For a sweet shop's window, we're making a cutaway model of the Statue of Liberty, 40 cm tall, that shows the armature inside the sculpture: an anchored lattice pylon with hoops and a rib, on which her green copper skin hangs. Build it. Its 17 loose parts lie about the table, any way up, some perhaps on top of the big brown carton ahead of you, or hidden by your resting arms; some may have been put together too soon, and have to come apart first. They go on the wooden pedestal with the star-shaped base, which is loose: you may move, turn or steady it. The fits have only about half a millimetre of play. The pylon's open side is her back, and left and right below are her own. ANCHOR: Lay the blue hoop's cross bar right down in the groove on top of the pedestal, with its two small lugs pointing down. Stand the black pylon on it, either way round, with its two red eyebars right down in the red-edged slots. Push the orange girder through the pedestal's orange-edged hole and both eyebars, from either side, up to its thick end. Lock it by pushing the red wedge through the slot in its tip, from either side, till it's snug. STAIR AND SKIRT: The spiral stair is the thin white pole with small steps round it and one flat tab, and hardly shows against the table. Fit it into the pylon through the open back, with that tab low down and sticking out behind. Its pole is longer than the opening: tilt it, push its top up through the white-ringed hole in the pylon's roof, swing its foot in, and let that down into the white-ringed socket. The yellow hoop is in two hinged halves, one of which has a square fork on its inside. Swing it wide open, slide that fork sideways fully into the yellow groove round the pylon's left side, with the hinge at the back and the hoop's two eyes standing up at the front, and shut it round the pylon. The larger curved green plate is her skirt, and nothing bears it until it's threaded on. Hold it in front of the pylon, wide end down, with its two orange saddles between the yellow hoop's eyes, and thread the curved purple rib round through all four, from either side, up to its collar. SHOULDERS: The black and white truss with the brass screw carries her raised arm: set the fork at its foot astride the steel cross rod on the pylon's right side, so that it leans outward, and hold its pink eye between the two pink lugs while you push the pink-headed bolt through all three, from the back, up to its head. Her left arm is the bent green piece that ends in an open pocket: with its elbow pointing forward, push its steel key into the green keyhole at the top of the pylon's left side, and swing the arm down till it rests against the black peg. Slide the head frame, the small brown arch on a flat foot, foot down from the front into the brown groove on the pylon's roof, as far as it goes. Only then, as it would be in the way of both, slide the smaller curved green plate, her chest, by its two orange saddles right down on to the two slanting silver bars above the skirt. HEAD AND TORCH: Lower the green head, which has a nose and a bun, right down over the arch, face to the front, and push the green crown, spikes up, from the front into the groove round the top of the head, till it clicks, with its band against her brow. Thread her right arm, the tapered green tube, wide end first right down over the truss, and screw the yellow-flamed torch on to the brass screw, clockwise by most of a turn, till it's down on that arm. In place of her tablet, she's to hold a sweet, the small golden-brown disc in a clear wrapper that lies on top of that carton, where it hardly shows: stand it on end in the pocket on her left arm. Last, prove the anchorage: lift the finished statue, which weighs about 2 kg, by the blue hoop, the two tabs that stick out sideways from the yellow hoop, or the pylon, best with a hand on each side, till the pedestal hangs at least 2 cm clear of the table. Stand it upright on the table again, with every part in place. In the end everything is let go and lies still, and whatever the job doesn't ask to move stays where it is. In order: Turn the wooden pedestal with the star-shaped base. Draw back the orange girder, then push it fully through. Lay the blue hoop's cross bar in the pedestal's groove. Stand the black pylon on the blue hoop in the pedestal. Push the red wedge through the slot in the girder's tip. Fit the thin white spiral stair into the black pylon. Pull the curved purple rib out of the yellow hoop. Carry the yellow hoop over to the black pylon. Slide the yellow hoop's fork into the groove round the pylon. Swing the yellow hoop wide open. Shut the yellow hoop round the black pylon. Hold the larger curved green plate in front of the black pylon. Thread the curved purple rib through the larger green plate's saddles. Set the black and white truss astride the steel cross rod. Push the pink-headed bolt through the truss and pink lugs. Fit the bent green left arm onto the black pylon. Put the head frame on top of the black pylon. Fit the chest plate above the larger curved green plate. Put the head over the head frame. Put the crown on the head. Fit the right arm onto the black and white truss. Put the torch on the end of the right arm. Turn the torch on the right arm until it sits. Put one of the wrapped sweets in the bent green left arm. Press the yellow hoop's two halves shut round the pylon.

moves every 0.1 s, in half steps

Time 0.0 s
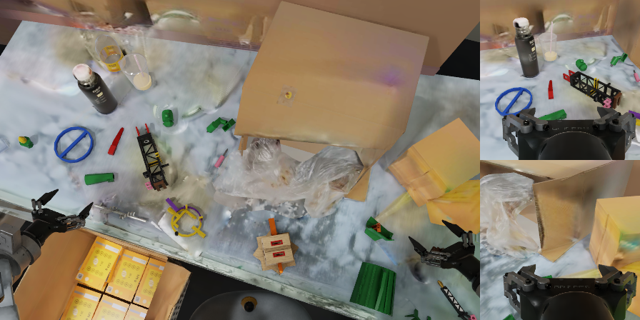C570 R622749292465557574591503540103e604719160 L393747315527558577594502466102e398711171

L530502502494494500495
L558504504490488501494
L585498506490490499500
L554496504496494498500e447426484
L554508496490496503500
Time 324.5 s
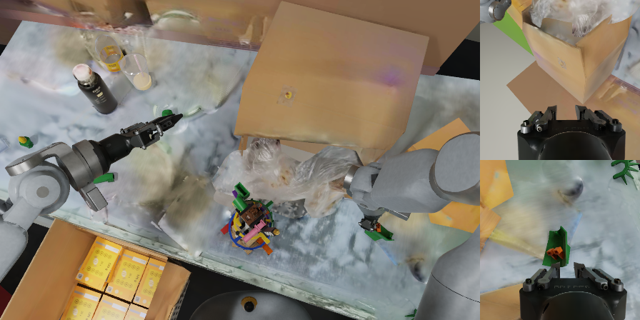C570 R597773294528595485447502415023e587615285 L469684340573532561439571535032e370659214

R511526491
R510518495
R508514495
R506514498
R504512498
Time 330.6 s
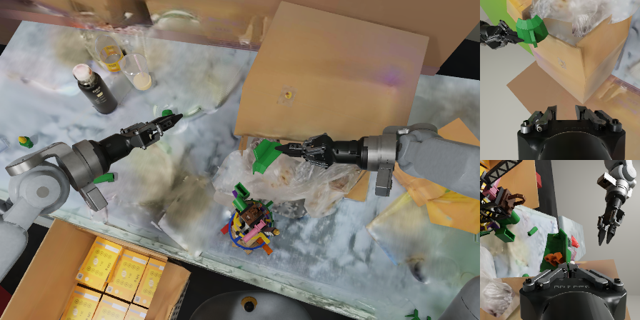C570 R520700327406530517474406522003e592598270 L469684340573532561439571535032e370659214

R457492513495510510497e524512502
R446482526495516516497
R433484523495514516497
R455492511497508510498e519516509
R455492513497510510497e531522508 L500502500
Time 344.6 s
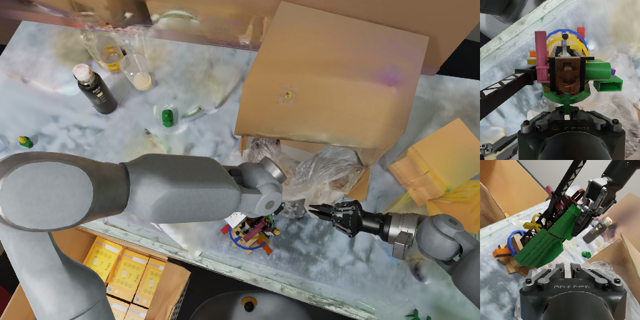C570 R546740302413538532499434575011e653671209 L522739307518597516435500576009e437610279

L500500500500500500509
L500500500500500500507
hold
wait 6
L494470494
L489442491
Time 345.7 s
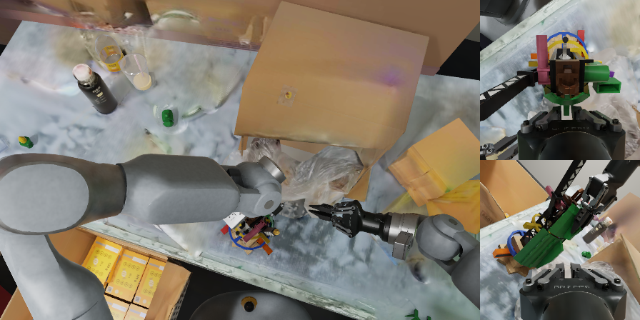C570 R546740302413538532499434575011e653671209 L520735306517597515434500575017e435608277

R502500500 L489426493
L494454494
L481468513508494493500e470478468
L462470529513488487500e447480458
L458472531513488489500
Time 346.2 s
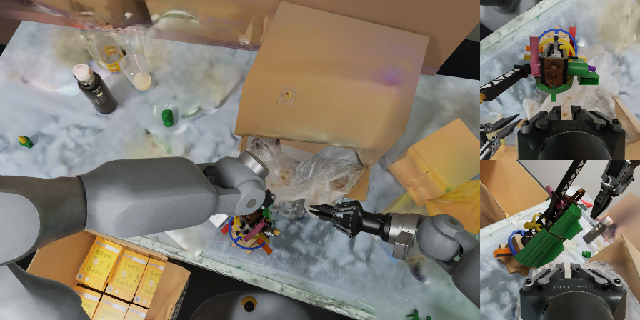C570 R546740302413538532499434575011e653671209 L515724310522595523430499572017e426602268

L458484529513488487539
L455488541517484485539
L456494533513486489528e454506473
L460498533513486489510e460506477
L455498543515484485500
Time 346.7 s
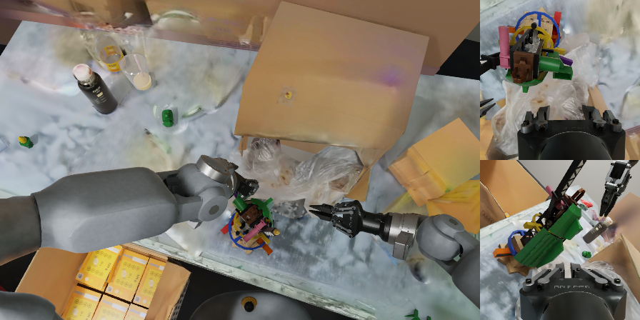C570 R546740302413538532499434575011e653671209 L504721320529587539421499562055e413604261

L456502535511486489500
L458510533513484489500
L455512541517482489500
L456518531511484491500
L460518533511484491500
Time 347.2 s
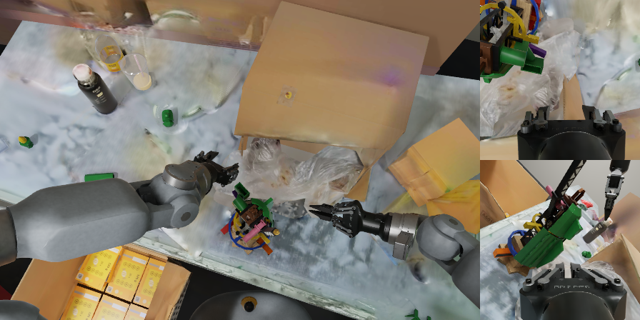C570 R546740302413538532499434575011e653671209 L493723331530578555413500549056e403611259

L455522541513482491500
L457526537512482493500e491522509
L457528537512482493500e497520514
L455530543514482493500
L451536544514482493500
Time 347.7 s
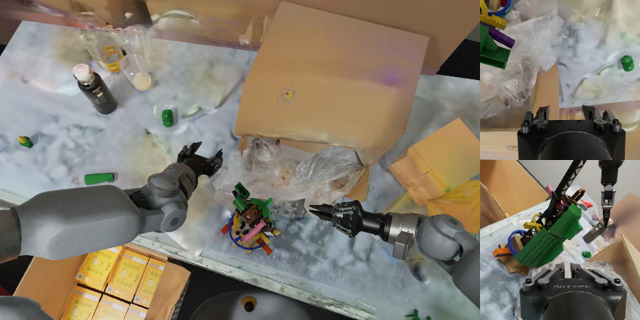C570 R546740302413538532499434575011e653672209 L482730342526568569406501535056e400619262

R492494503492496501500 L451536544514482495500
R484486507484490501500 L451540542514480497500
R479478518484490501500e481586509 L453540541514482497500
R487484519492496501500 L472528524508490497500
R487484515492494503500 L470528526506490498500
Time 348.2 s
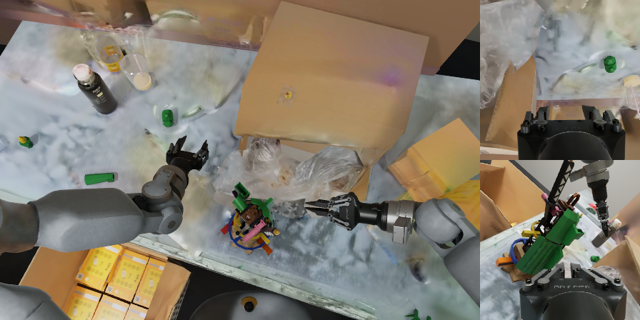C570 R543737303411541521493443582011e650685211 L472738351518560578402501521056e401628268

R485488511486490501500 L467534536512486497500
R481480519484490501500 L457544543512482499500
R487484515490494501500 L474530524506490500500
R487486515492494501500 L476528528508492499500e484556505
R483488509484492501500 L469538536512490499500e482574507
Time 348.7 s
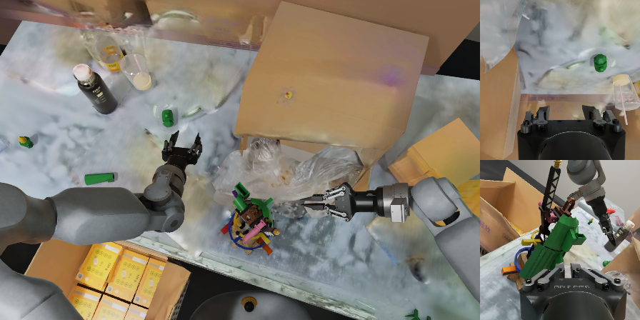C570 R539735305410543509487454588011e646695218 L464747359510552585401501511056e401640274

R479480516484490503500 L455554537510484499500
R487486513490494501500 L474528526508490499500
R487488513490494501500 L480528526508492499500e490554501
R485486509484490501500 L472540534510490499500e490572501
R479482516482490501500 L456556535508488501500
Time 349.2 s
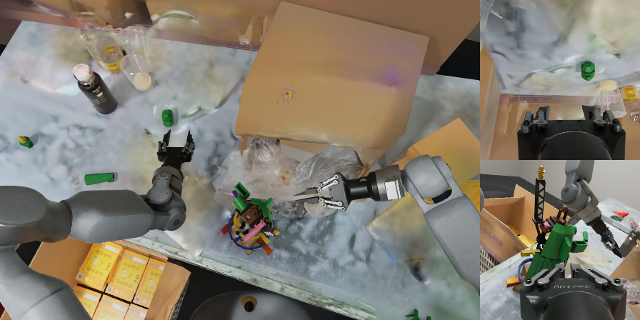C570 R536731307410542496480467592011e641702229 L456758366502546589400501501056e401656276

R487486513490494501500 L472530526506492502500
R487486511490494501500e493494541 L478528526508492501500e498554496
R485488509484490501500e488492553 L474540532510492499500e500572494
R483486513484490501500 L460556529508488499500
R487490511490494501500 L472532526508492501500
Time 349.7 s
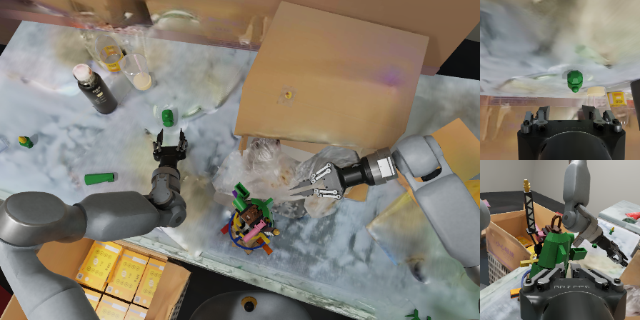C570 R532728309410540484473477594011e637703240 L449769372494540592400500494056e402670277

R494494506 L486522523506496502500e499546490
Re513472511 L481522521506494500500e493552482
Re517466511 L475526516504492500500
L481518515504494502500
L489510515e497536486
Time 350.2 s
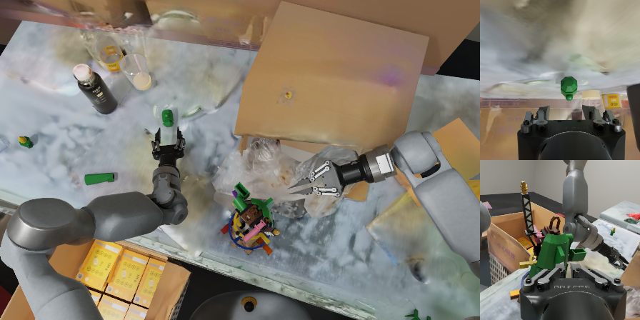C570 R532728310410540483473478594011e638699242 L446774377491536593400500490056e404679275

L493510513504498500500e488540477
Re509478507 L487510509
Re511474507 L490508507
L495506508502498500500
L494508506e492536478
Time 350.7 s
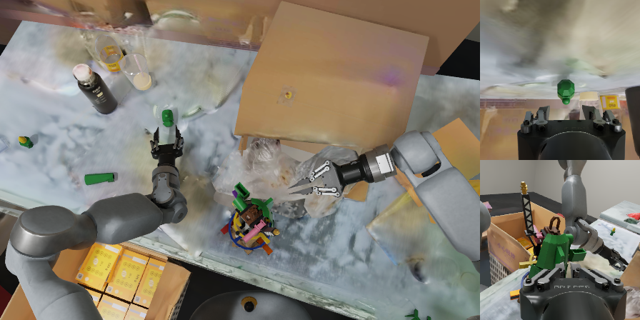C570 R532728310410540483473478594011e640696243 L444777378490534593401500489056e403685272

L496506506502498500500e488542471
Re506482506 L488504505
Re506482506 L494500504
hold
hold
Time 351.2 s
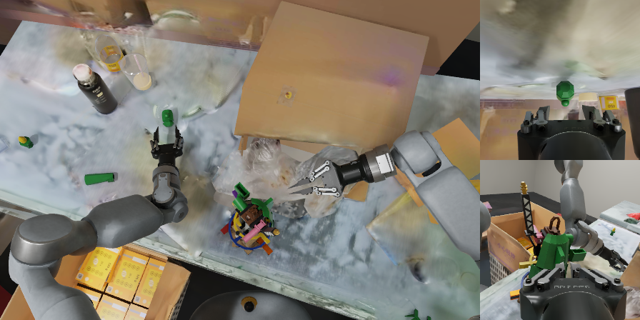C570 R532728310410540483473478594011e641694244 L443778379488534593401500488056e402690269

hold
L497518520
L497534536504500500500
L490532535
L486524531e515540489
L488514531e509538485
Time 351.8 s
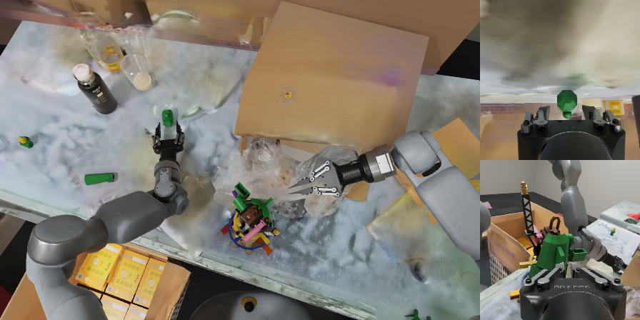C570 R532728310410540483473478594011e641694244 L443784386489532594401500488056e406696269

L492514525
L495508518
L497506516
L497506514e505522490
L499506514e505524488
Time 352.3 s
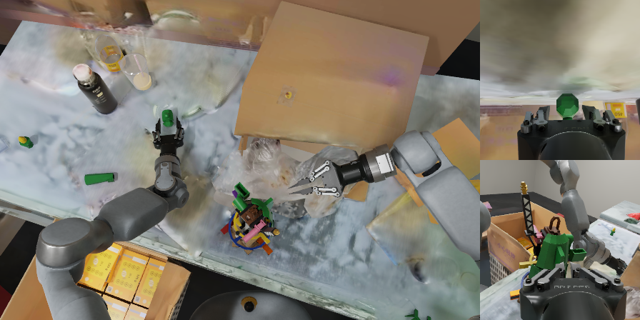C570 R532728310410540483473478594011e641694244 L442786391489532594401500488056e408701268

L495506512
L497504514
L499502512
L498502506500500500460
L500500502500500500460e499510492
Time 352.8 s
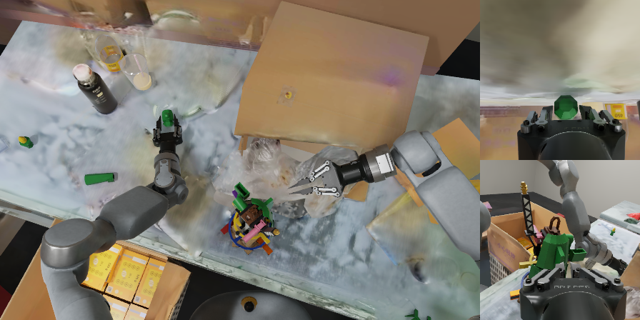C570 R532728310410540483473478594011e641694244 L441787393489532594401500488041e410703268

L502500500500500500460e499510492
L500502500500500500466
L498500500500500500466
L498500500500500500466
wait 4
L502480494
L503458488
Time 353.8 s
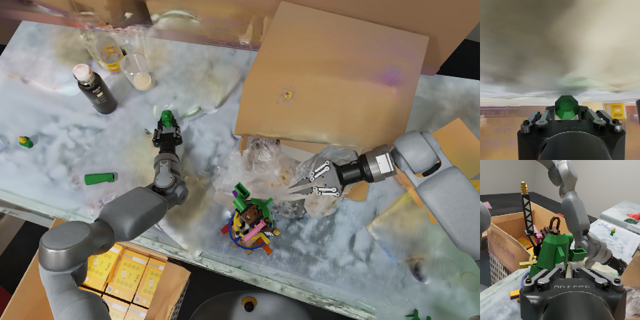C570 R532728310410540483473478594011e641694244 L441785392488532594401500487036e408702267

L517438479491498493490
L530434472483496487490
L542426467479494481490
L548426465476494478490
L548428465474494478490
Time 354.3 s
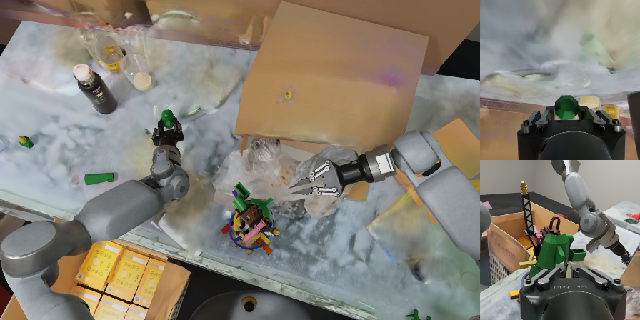C570 R532728310410540483473478594011e641694244 L446771383487552585403509480036e397690265

L546428465474494478490
L544428465474494478490
L540428465474492480490
L538428465474492480490e493450513
L540428467472492478490e495450514
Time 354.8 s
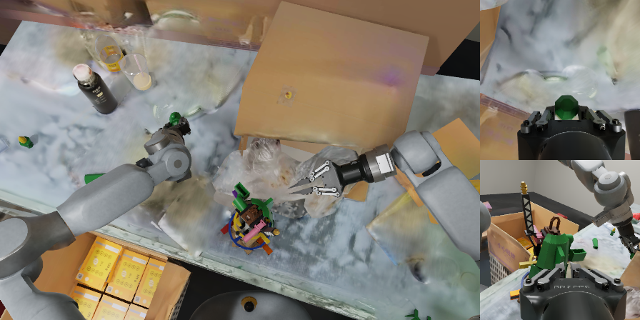C570 R532728310410540483473478594011e641694244 L455756373494575566408521468036e393680265

L532428468473492480490
L532430468475492482490
L532430468475492482490
L534432468474492480490
L534434468474488480490e507452518
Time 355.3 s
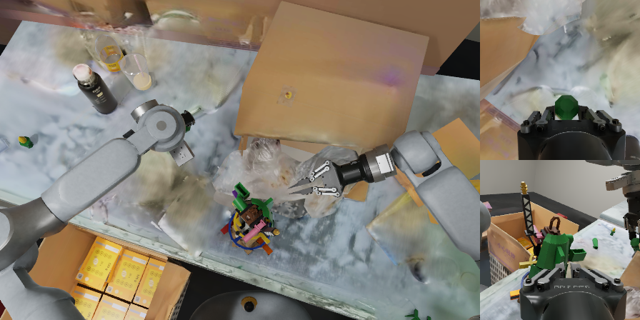C570 R532728310410540483473478594011e641694244 L464740362505590544416527454036e394672268

L532438466474486480490e507446518
L531444464479482481490
L529454462481476481490
L535460457485474481490
L535464457489472483490e494458496
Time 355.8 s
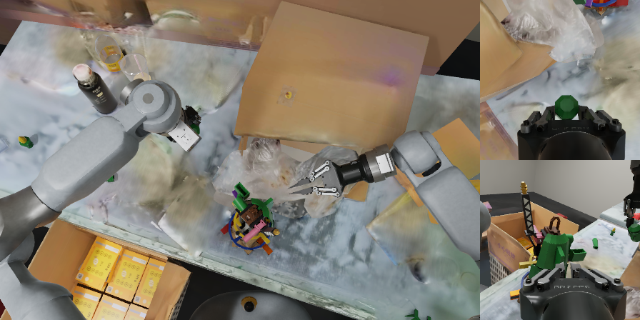C570 R532728310410540483473478594011e641694244 L473728351515595529433531432036e395665270

L537472453491470485490e492450495
L529476456493468486490
L532482450493470486490
L535480451493470484490e491474491
L536480449491470485490e493468490
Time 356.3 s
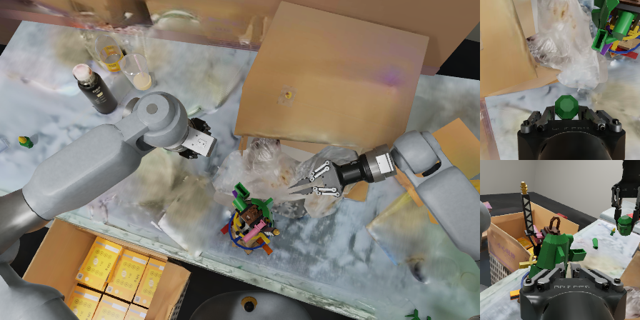C570 R532728310410540483473478594011e641694244 L482722339521594526462533414036e393655268

L529480454493470486490
L533482452493470486490
L535480451493468484490e522288464
L517478457493462490490e549260450
L511480451491458489490e554306448
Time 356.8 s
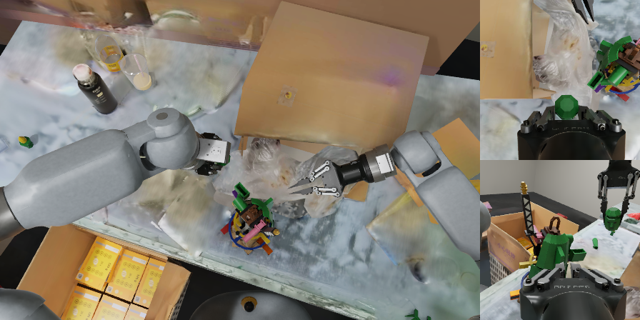C570 R532728310410540483473478594011e641694244 L492718327528593525489529405036e396628263

L511480451491456489490e552350446
L515480451491458489490e543392453
L520484448491466489490
L525486450491470489490
L527486450491470489490e520456471
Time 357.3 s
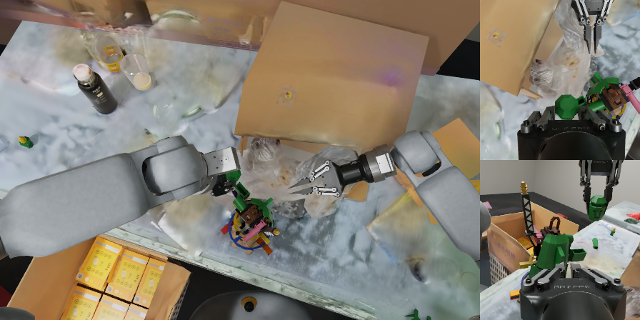C570 R532728310410540483473478594011e641694244 L499712315532591527527519405036e404605253

L529484450493470486490e520458469
L527484452493470486490
L527484450491470489490
L518490469496484494490e534454470
L516492473498488494490e543446463
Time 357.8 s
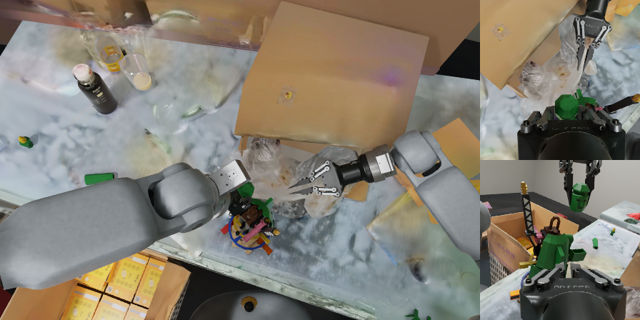C570 R532728310410540483473478594011e641694244 L506708305535589529550509414036e410595247

L512492471495480492490
L514492469495480492490
L509496481498490496490e532468474
L507506487500496498490e539466479
L501514490498492498490
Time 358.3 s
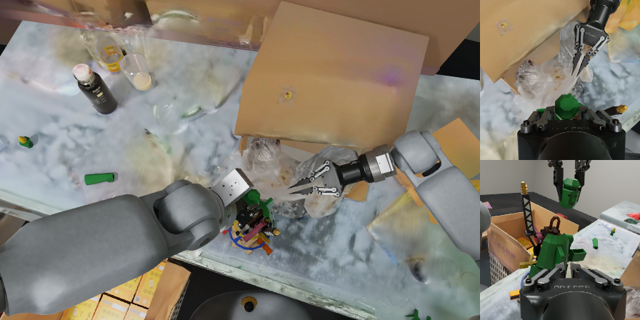C570 R532728310410540483473478594011e641694244 L509708300536588531561503421036e417588241

L501516486498492498490
L503514490498494498490
L503514488498496498490e524486496
L503514490498494498490e526486496
L501512488498494500490
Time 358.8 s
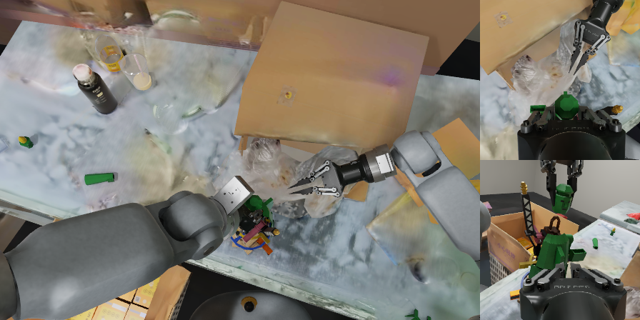C570 R532728310410540483473478594011e641694244 L511711298537587532565501424036e421586241

L500508494
L500504496
hold
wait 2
L500506498500500498490
L500512496
